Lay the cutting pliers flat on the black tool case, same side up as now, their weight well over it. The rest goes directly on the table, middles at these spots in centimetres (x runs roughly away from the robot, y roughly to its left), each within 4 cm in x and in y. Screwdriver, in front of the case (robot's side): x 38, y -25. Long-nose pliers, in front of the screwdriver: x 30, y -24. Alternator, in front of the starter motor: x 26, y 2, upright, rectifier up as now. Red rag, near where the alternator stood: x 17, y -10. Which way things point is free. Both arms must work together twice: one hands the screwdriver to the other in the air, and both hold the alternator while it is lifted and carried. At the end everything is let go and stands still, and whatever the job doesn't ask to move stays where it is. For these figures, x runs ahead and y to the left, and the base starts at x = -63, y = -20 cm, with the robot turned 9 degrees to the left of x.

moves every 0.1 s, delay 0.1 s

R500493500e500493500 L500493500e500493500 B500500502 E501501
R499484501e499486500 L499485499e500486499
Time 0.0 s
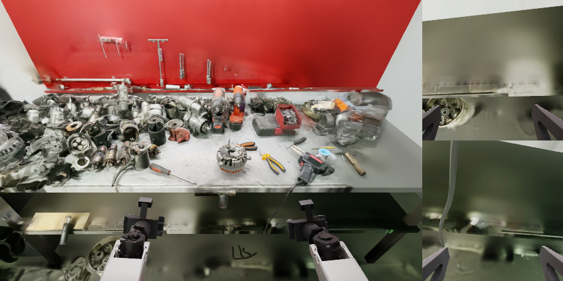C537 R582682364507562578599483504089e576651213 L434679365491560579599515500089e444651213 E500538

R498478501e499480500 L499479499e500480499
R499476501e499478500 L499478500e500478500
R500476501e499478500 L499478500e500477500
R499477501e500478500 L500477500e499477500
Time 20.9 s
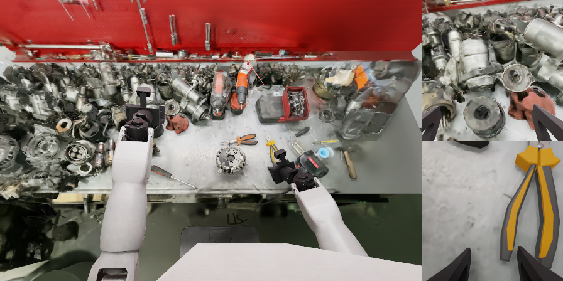C566 R572733318475579556592500540051e593645189 L440677362491561579599515500089e449649210 E500566

R501497499
R501487499500501500500
R503476499501503500500
R511472504505510502518
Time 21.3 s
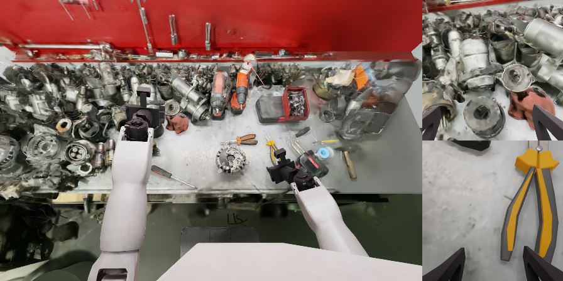C566 R572730319476579556592500539057e593645188 L440677362491561579599515500089e449649210 E500566

R520477507508517503518
R514487503506514503514
R504493499503508502506
R500497498501503501500
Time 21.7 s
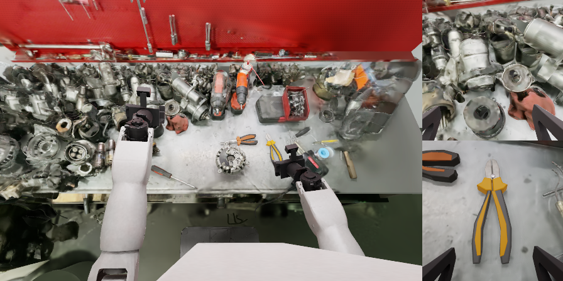C566 R578722322485573566597499522077e587645184 L440677362491561579599515500089e449649210 E500566

R503496499
R503497499
R503498499
R502499498
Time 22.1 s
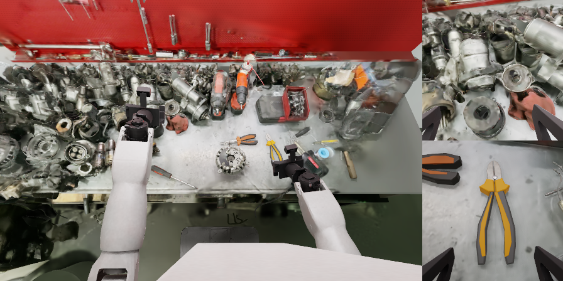C566 R578721322486573567598500521079e585646183 L440677362491561579599515500089e449649210 E500566

R502499498
R502499498
R502499499
R501498500
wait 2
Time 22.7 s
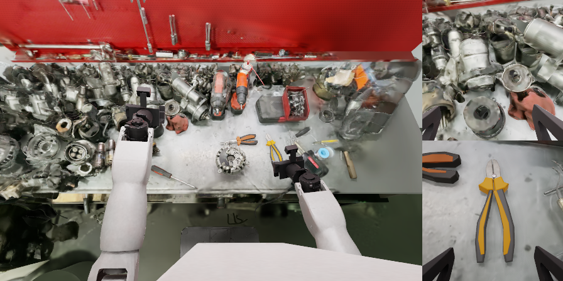C566 R578721322486573567598500521079e586646183 L440677362491561579599515500089e449649210 E500566

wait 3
R499506509
R498513519
R497517525
R496514527
R494511521
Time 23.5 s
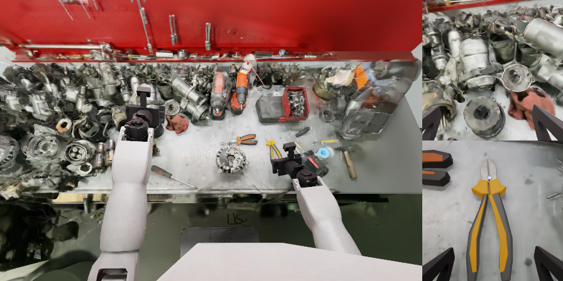C566 R579726326486573567598500520079e585647188 L440677362491561579599515500089e449649210 E500566

R494509515
R496505508
R498503503
R498500501500500500460
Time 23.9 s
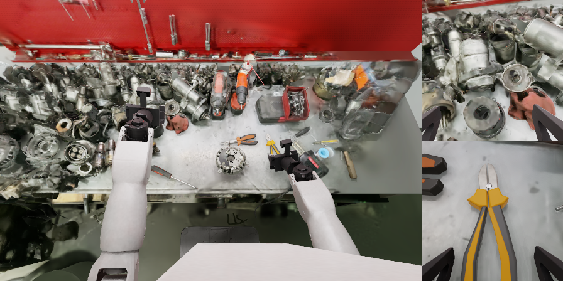C566 R578730332486573567598500520079e584648195 L440677362491561579599515500089e449649210 E500566

R498500501500500500460
R498500502500500500472
R498500502500500500486
R498500501500500500486
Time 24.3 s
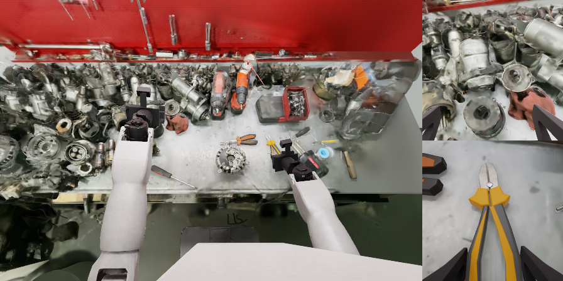C566 R578731332486572567598500520051e584648195 L440677362491561579599515500089e449649210 E500566

R498500501500500500486
R498500501
hold
hold
hold
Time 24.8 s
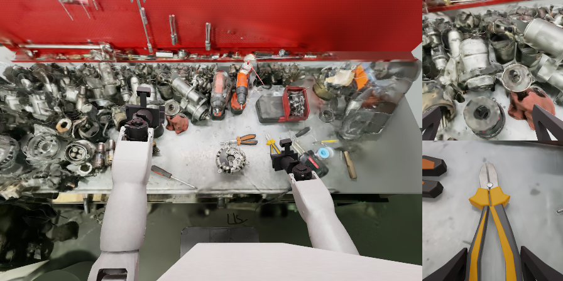C566 R577731333486572568598500520051e583648196 L440677362491561579599515500089e449649210 E500566

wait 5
R499487500
R499476501
R497464517500506500490
R495453536502510500490
R489453557503515501490
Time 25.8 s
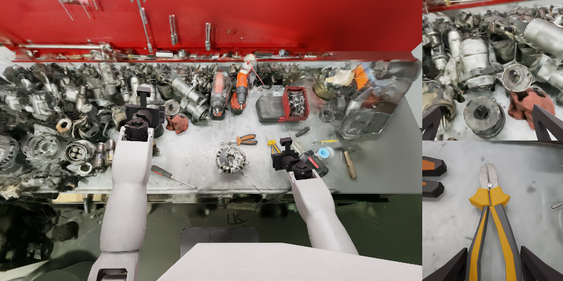C566 R578727333491576564599499515051e580648197 L440677362491561579599515500089e449649210 E500566

R484454571505516502490
R482464575505518502490
R483473573504518502490
R488483570502517502490
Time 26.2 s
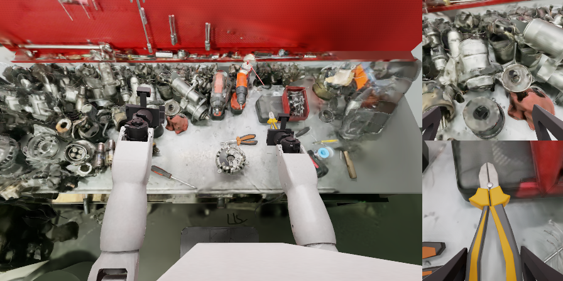C566 R574715356507574567600498492051e565649214 L440677362491561579599515500089e449649210 E500566

R490489571502516502490e476483574
R494495564503513502490e490482568
R500498558503511501490e499481562
R504498545503507500490e505484549
